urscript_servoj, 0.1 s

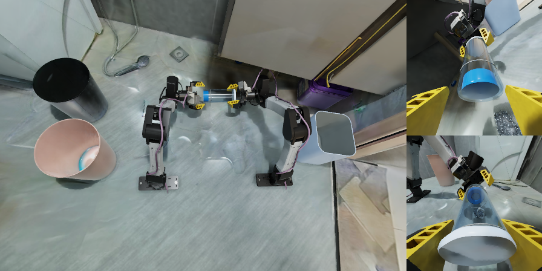R joints 11 121 79 5 -74 -38, 436 -66 150, 4 99 -17, 100 -3 3, 74. L joints -9 121 71 23 71 64, 444 79 140, 14 -98 -14, -78 -2 -62, 93. Camera -119 185 1045, 34 -10 -93, -4 -99 10
servoj([0.1930, 2.1147, 1.3757, 0.0902, -1.2885, -0.6656]) # right
rq_move(55) # right
servoj([-0.1586, 2.1153, 1.2464, 0.4088, 1.2367, 1.1136]) # left
rq_move(3) # left

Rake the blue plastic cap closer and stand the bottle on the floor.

servoj([0.1296, 2.0809, 1.3185, 0.1772, -1.2643, -0.6108]) # right
rq_move(119) # right
servoj([-0.0680, 2.0842, 1.2300, 0.2567, 1.3050, 1.2325]) # left
rq_move(1) # left
